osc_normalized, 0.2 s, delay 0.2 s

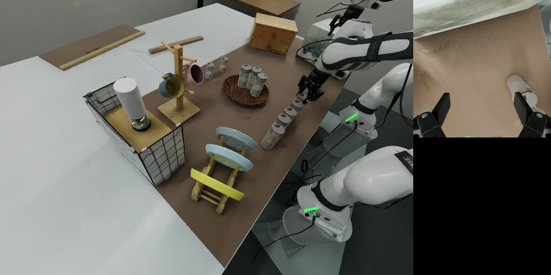R 395 -408 243, 0 0 -100, -92 39 0, 87. L 324 87 108, 0 2 -100, -79 61 1, 57. Camera 298 928 619, 32 -49 -81, -74 -66 11

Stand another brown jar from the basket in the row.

[0.000, 0.000, 0.000, 0.000, 0.000, 0.000, -0.99, -0.004, 0.004, 0.001, 0.000, 0.000, 0.000, -1.00]
